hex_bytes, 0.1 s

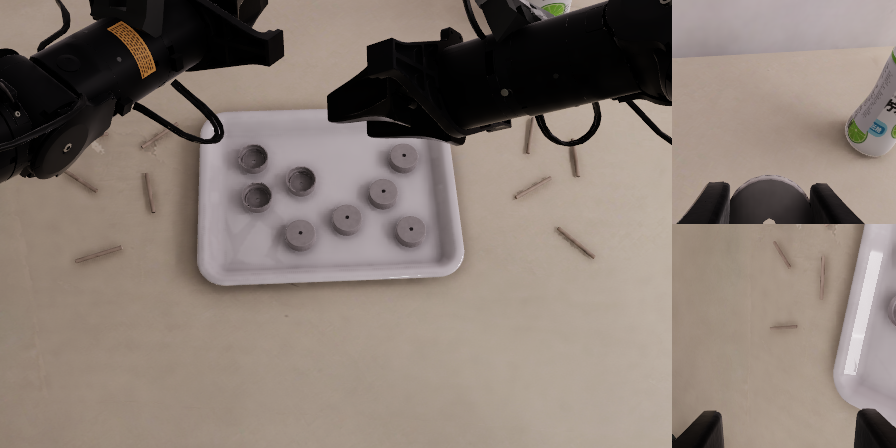R 33 478 315, -78 62 13, 63 75 22, 43. L -66 473 423, 51 38 78, 86 -24 -44, 29. Camera 696, 2 91 42, 100 -3 0

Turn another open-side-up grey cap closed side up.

7CA8868077957E172D90279883189581972C867D0A
